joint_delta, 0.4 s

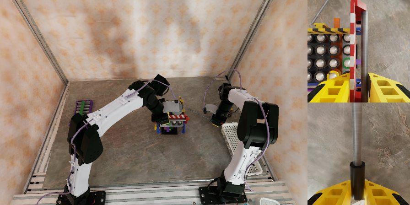R joints -10 111 79 -59 1 -62, 346 -368 60, -2 -1 -100, 79 -61 -1, 15. L joints -42 117 112 -62 21 45, 297 -75 191, 1 -51 -86, -100 6 -4, 20. Camera -119 16 833, 62 -4 -78, -5 -100 2

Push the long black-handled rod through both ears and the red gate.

R485451493498485457485 L503499466533502503480
